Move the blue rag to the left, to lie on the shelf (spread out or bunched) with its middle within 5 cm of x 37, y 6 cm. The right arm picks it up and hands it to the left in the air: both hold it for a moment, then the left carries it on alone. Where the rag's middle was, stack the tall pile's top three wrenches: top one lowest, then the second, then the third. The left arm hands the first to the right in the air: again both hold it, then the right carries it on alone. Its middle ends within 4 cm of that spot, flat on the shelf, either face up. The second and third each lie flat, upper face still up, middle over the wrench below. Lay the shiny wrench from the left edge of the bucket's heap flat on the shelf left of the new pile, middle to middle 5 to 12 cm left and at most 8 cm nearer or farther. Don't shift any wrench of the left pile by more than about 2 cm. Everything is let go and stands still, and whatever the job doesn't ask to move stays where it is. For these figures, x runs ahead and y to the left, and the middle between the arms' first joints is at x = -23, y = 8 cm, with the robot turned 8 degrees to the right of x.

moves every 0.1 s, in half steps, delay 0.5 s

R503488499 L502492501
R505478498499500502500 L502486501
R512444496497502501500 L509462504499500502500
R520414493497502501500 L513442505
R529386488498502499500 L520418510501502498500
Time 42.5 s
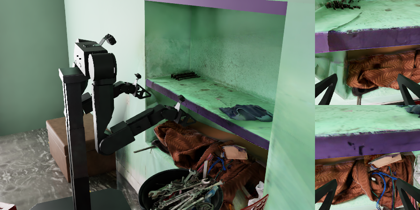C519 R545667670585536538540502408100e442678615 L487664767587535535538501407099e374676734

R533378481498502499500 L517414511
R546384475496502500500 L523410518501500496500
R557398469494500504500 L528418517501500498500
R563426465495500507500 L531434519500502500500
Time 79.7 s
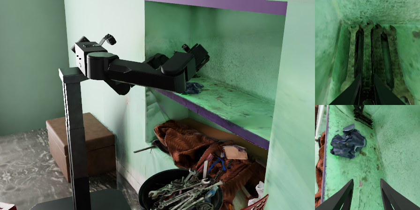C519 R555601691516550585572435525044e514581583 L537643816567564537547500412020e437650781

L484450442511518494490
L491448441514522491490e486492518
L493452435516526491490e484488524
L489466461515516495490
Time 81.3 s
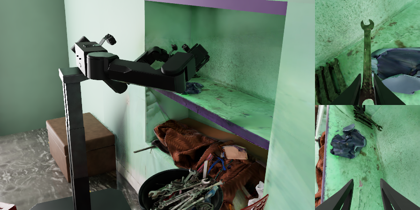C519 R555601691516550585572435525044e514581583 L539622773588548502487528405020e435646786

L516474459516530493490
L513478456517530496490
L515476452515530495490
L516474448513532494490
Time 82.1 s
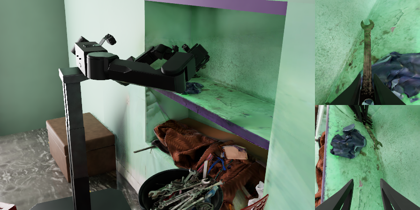C519 R555601691516550585572435525044e514581584 L544616749584546471448551431020e444634791

R496522533 L515480474509516495490
R499528525 L510486480508512497490
R508526523 L508488484508512497490
R505528526 L510482480506512496490
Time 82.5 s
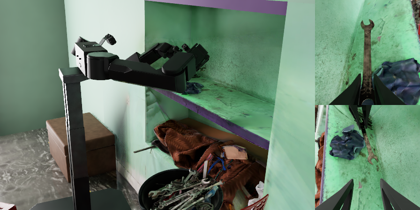C519 R555601693516550585572435524044e515581585 L547614737575548455434558452020e451626790

R500524522 L507478483503510497490
R504522512 L506484491503506497490
R508522507 L505486493
R508522507 L505488493503504497490
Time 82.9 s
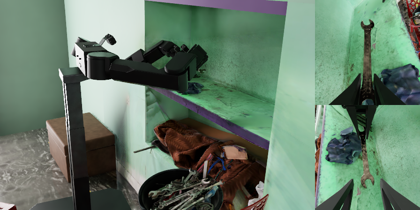C519 R555603700516549585571434525044e517582590 L549613730569550448430562465020e457621788

R507520509 L504486491503506497490
R504516506 L505482498
R503518503 L502484501
R506518502 L499488502
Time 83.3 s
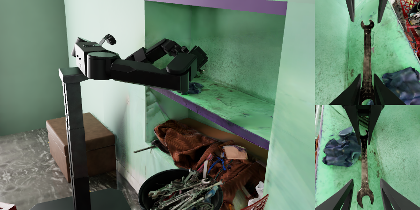C519 R555606704516550585571434525044e519583593 L550612727566551445428563471020e460618787

R503518503 L499488502
R502514501 L499488502
R500512500 L499488502
R501510498 L499488502
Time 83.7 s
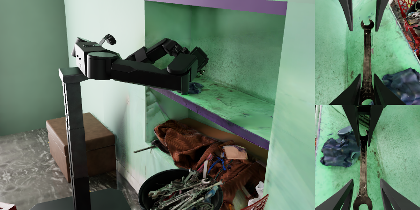C519 R556608706516550585571434525044e520583595 L550611725565552444427563474020e461617786

R501510498 L499492502
R500510500 L499496502
R500508500
R500506500
